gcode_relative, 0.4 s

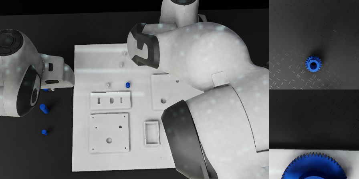R 606 -157 32, -1 0 -100, 0 -100 0, 33. L 489 218 66, 0 -1 -100, 0 -100 1, 39. Camera 147 -23 1006, 32 -2 -95, -6 -100 0

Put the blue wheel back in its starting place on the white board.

T1 G91 G1 X0.1 Y0.3 Z-0.2 A0.0 B0.0 C0.0 S51.1
T2 G91 G1 X8.3 Y-1.0 Z-10.6 A0.0 B0.0 C0.1 S40.6
